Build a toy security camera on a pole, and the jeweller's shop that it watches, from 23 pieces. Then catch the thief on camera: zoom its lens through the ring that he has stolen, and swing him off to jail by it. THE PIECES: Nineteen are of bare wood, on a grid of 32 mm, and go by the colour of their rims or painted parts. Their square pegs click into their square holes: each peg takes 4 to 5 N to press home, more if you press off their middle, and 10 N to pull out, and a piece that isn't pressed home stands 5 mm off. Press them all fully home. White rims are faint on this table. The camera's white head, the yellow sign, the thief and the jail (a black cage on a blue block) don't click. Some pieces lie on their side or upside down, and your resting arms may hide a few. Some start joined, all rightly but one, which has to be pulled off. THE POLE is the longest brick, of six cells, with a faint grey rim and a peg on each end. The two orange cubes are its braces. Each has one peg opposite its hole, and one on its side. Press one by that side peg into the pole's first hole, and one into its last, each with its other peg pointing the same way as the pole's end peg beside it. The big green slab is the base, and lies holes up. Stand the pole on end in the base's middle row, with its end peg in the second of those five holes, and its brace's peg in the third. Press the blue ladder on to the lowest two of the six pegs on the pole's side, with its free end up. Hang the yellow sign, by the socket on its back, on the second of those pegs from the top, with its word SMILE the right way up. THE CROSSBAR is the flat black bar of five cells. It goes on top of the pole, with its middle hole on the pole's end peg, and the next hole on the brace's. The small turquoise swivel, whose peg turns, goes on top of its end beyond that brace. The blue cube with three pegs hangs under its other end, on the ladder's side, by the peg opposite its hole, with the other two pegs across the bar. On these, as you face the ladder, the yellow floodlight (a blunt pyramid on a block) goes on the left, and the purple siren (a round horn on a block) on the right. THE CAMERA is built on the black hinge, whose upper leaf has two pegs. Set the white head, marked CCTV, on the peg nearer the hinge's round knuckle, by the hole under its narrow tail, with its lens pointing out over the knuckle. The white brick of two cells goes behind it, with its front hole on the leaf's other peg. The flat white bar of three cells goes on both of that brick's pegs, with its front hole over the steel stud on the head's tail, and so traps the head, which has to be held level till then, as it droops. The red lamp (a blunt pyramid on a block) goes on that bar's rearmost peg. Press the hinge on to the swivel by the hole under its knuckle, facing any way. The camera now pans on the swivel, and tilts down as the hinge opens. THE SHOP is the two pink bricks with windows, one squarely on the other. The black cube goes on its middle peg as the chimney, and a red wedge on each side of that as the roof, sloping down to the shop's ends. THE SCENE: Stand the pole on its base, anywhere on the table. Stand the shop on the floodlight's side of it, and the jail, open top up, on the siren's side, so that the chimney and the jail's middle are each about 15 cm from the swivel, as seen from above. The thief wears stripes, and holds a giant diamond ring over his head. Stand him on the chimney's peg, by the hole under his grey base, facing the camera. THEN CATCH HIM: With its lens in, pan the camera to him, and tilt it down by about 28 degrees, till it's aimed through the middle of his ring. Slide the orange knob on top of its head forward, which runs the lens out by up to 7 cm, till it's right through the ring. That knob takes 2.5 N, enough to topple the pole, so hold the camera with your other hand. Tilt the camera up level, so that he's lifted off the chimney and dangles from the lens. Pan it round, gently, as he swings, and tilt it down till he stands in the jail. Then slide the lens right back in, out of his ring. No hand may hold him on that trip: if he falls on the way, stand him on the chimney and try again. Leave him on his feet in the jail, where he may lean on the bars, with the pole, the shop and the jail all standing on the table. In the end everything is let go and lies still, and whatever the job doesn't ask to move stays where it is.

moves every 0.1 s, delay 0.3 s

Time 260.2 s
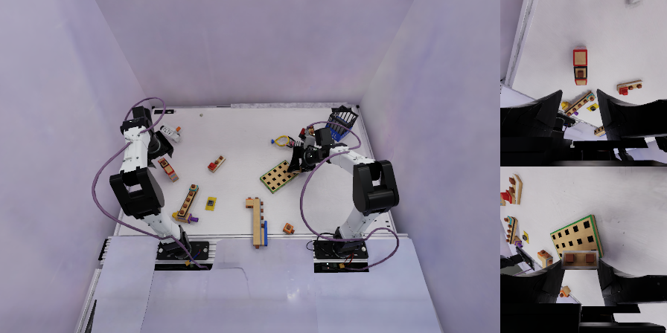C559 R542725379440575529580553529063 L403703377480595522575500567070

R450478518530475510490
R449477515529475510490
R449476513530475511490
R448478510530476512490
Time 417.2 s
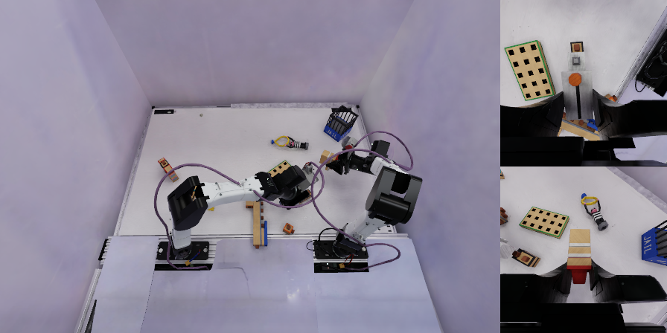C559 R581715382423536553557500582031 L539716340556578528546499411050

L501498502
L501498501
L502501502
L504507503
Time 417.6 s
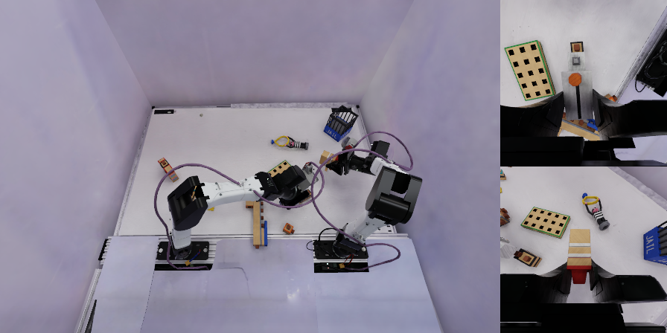C559 R580715382423536553557501582031 L539716340556578528546499411050

L505510503
L504509502
L502506501
L501502501
hold
L499502500
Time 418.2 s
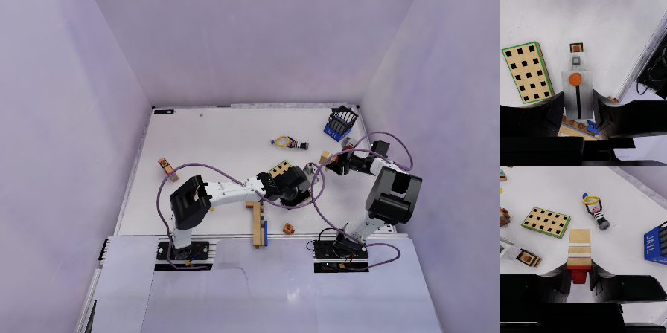C559 R580715382423535553557501582031 L540718341556578528546499411050

L499503500
L499503500
L498503500
L498503499
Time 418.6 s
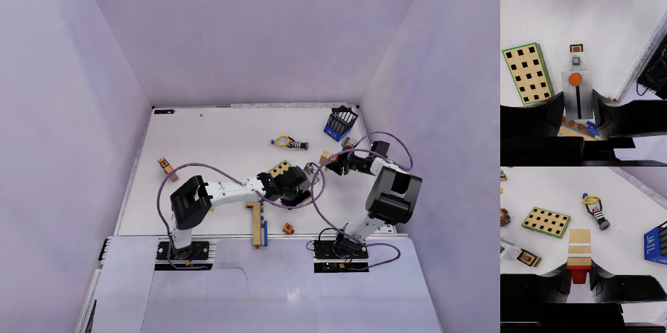C559 R580715382423535553557502582031 L541718341557577528546499411050

L498503499
L498503499
L498503499
L498503499
L498503500
L498503500
L498503500
L498503499
L498503499
L498503499
L498502499
L498502499
L499502500
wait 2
L499504500
L498507501499500502490
L498507501
L498508501
L498507501499500502490
L498505501
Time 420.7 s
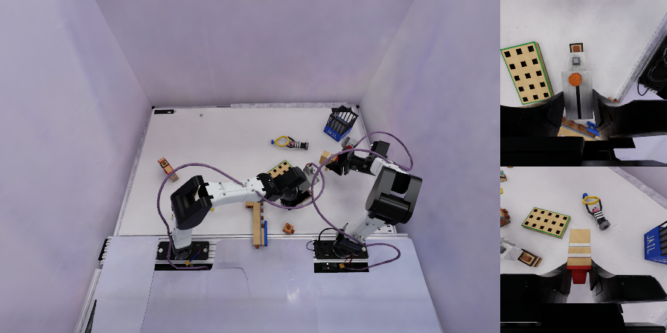C559 R580715382423535553557502582031 L541719341556578528546499411050

L498508501
L497511500499500503490
L497511500499500503490
L497511500499500503490
L497510500499500503490
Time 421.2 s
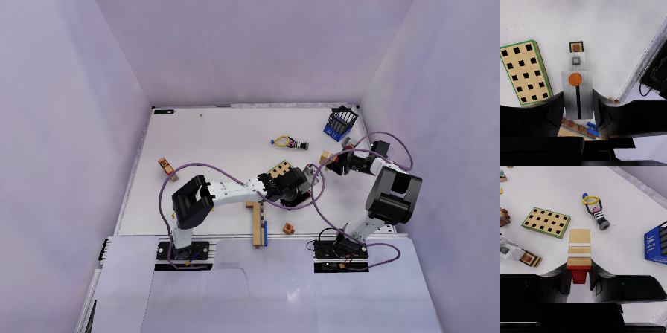C559 R580715382423535553557502582031 L541720341556578528546499411050

L497510500498500503490
L496510500498500503490
L496510499498500503490
L496510499498500503490
L496510499498500503490
L496510500498500503490
L496510499498500503490
L496510500498500503490
L496510499498500503490
L496510499498500503490
L500500511503498500490
L505490524507495496490
L497497519505495500490
L487504512502496505490
L488507498498500505490
L489509488495503506490
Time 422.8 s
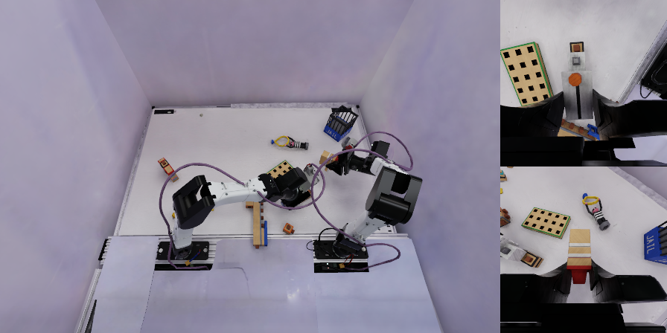C559 R580715382423535553557502582031 L541720342556577530547500411050

L497505483494505503490
L505501478493507500490
L513493485496506495490
L520486492499505492490
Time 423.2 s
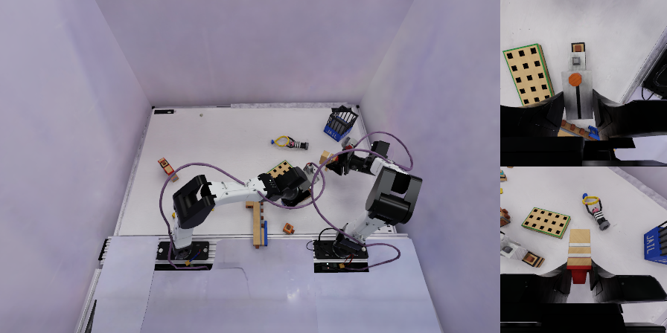C559 R580715382423535553557502582031 L541721343556577530547500412050

L518484502502502492490
L514483513505499493490
L511483512504499494490
L504487515504497497490
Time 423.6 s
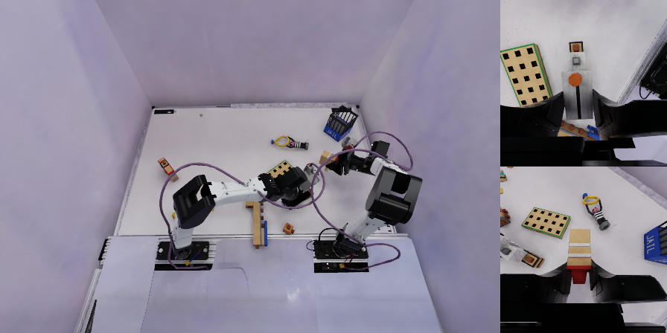C559 R580715382423535553557502582031 L542721342558577529546499411050

L498490515505496499490
L494491518505495501490
L494492516504496501490
L496493510502498500490
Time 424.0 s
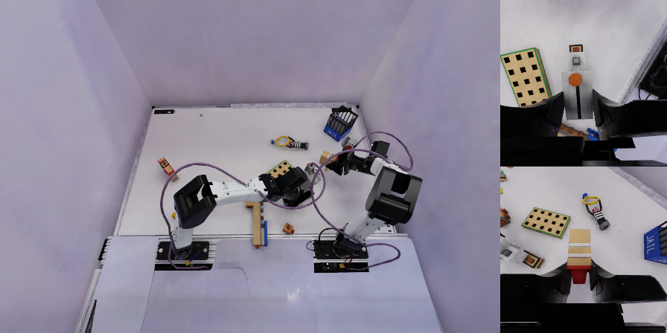C559 R580715382423535553557502582031 L544720343559575529546499411050

L498494504501500500490
L499495499499501500490
L499495497
L499496494498502501490
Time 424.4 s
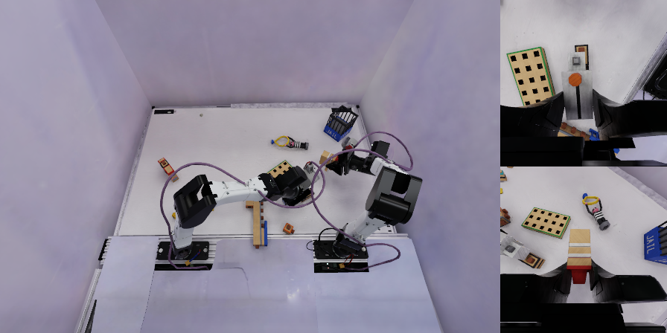C559 R580715382423535553557502582031 L543720345557575533548501412050

L499497491497503501490
L499497491497504501490
L499497492498503501490
L498497493498503501490
L499497493498503501490
L498497494498502501490
L498497493497502501490
L498497494498502501490
L498497494498503501490
L498497494498503501490
L498497494498503501490
L498497493497502501490
L498497493497502501490
L498497494497502501490
L498497494498503501490
L498497494498503501490
L498497493498503501490
L498497493497502501490
L498497493497502501490
L498497494497502501490
L498497494498503501490
L498497494498503501490
L498497493498503501490
L498497493497502501490
L498497494497502501490
L498497494498502501490
L498497494498502501490
L499495490498503501490
L499492488498502501490
L499492488498502501490
L499492489498502501490
L499492489498502501490
L499492489498502501490
L499492489498502501490
L499492489498502501490
L499492491498502501490
L498493495
L500490501
L501491502
